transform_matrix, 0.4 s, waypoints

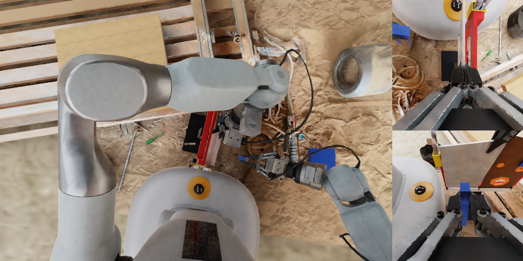R 249 -127 436, 9 82 -57, 99 -11 0, 14. L 309 -39 451, -37 20 -91, 12 98 17, 4. Camera 258 37 1233, 8 1 -100, 13 -99 0
right matrix: 0.065 0.994 0.085 0.249 0.564 -0.107 0.819 -0.127 0.823 -0.005 -0.568 0.436; gripper: 0.014
left matrix: -0.922 0.117 -0.369 0.309 0.043 0.978 0.203 -0.039 0.385 0.171 -0.907 0.451; gripper: 0.004

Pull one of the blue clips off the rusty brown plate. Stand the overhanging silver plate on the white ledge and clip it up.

right matrix: 0.066 0.994 0.086 0.249 0.565 -0.108 0.818 -0.127 0.823 -0.006 -0.569 0.436; gripper: 0.000
left matrix: -0.922 0.114 -0.370 0.318 0.041 0.979 0.199 -0.034 0.385 0.169 -0.908 0.449; gripper: 0.000
